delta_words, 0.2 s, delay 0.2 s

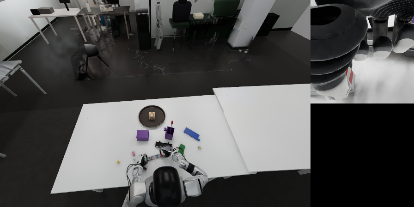R 33 1041 329, -45 86 -24, 47 0 -88, 18, tips -6 -84 129, -7 -115 130, 4 -79 86, 19 -84 84, 33 -87 74. L -84 1045 298, 55 81 20, -29 -3 96, 18, tips -10 82 132, -13 113 133, -1 79 85, 14 83 83, 28 83 77. Camera 1062, -1 77 64, 100 2 0

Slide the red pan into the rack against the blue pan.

R left 4 down 1 away 1 tipaway 1 ccw 1 tipright 1 close 18t500500500i500500500m500500500r500500500 L close 18t500500500i500499500
